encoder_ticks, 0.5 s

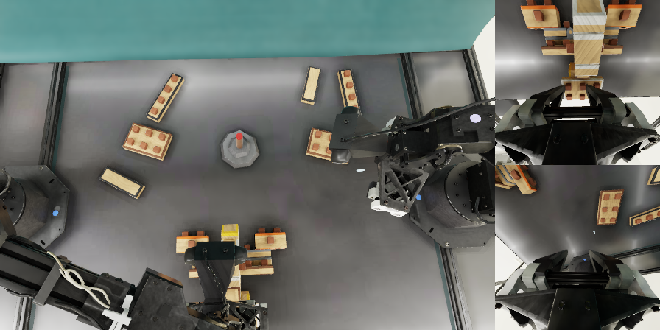R joints -6 -25 41 1 75 13, 20 -254 149, -1 -1 -100, 95 -32 -1, 51. L joints -26 27 -10 0 73 -116, -206 32 91, 0 -1 -100, 1 -100 1, 45. Camera -120 -7 704, 29 -2 -96, -3 -100 1
1979,1762,2517,2057,2896,2193,51,1755,2353,1934,2051,2875,728,45

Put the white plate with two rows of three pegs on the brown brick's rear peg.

1979,1762,2517,2057,2896,2193,50,1759,2388,1910,2039,2908,737,0
